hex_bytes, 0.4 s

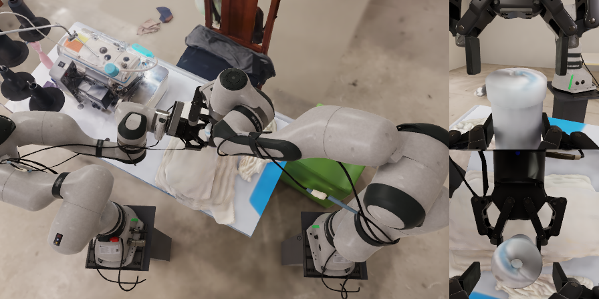R -30 1043 457, -16 99 4, 21 0 98, 89. L -31 1103 457, 96 17 -21, -22 0 -98, 59. Camera 1289, 0 94 35, 100 0 0

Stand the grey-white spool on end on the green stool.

8017FB82380080080072B8077FC802808805800C98
